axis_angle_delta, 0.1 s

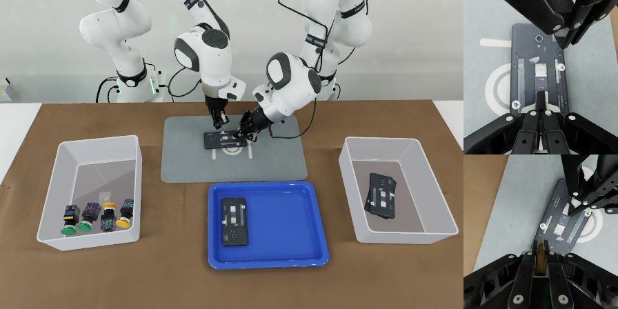R 338 -47 59, -2 0 -100, 90 44 -2, 11. L 360 24 25, -6 -61 -79, -99 -3 11, 0. Camera 1037 -33 853, -58 3 -81, 3 100 2

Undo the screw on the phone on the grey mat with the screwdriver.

right position: -0.2 0.1 0.1; rotation: 0.65 -0.59 0.48 0.2; gripper: 0.0
left gripper: 0.0
